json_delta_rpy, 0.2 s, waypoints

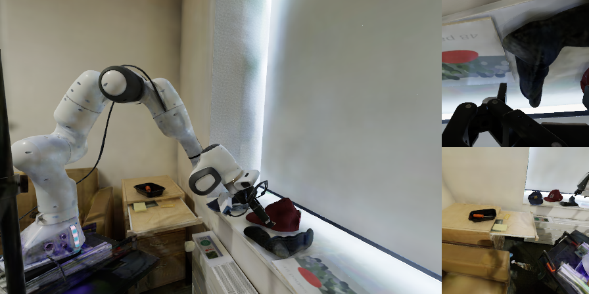R 373 -627 192, 34 -52 -79, 84 54 0, 84. Camera -380 -821 555, 88 46 -12, 46 -89 2

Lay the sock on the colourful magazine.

{"arm": {"position": {"x": 34.3, "y": -50.2, "z": -45.8}, "rotation": {"roll": -0.6, "pitch": 0.3, "yaw": -0.6}}}
